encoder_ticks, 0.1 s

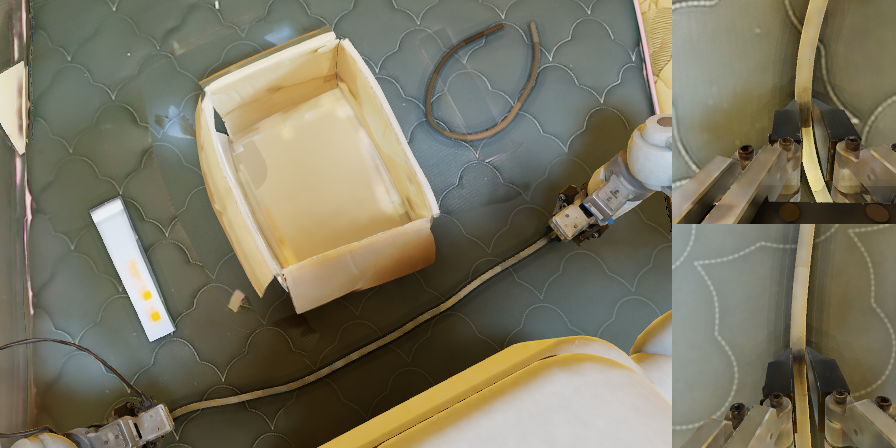R joints -79 36 10 76 -24 24 -52, 177 -378 17, -8 38 -92, 98 21 1, 10. L joints 84 -40 -13 -83 21 -9 51, 197 317 18, 0 -39 -92, -100 1 -1, 10. Camera 145 43 1332, 16 -8 -98, -45 -89 0
1145,2456,2158,2914,1776,2324,1455,10,3003,1591,1902,1099,2284,1948,2628,10

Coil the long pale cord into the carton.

1072,2408,2216,2955,1876,2333,1475,0,3076,1622,1839,1065,2199,1916,2603,0
